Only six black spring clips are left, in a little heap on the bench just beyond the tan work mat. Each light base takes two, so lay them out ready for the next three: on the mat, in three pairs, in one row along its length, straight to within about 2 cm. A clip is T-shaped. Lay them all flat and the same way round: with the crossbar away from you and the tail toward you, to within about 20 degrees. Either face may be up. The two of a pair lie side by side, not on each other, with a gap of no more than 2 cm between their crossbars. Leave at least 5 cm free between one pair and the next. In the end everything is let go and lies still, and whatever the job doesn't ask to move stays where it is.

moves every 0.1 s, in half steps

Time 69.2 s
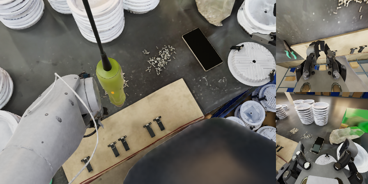C574 R586639343424523560562500578121e628684256 L466687279500600504597499522013e456569221

L476502438502516501490
L474502432502518501490e462484448
L484500453500512500490e468494465
L487502457499510497490
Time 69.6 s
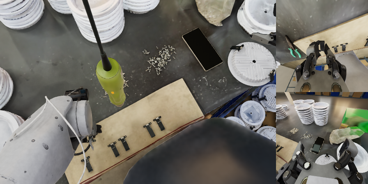C574 R586639343424523560562500578121e628684256 L461688268500600504599500512013e451566213

L480502444500516500490
L475502431500516500490
L485500456501510498490
L484502458500510500490e477496461
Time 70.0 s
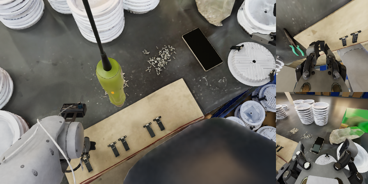C574 R586639343424523560562500578121e628684256 L457688257500600504600500501013e448564205

L480502444502516501490
L480504431501518498490
L487502457501510498490
L484500458500512500490
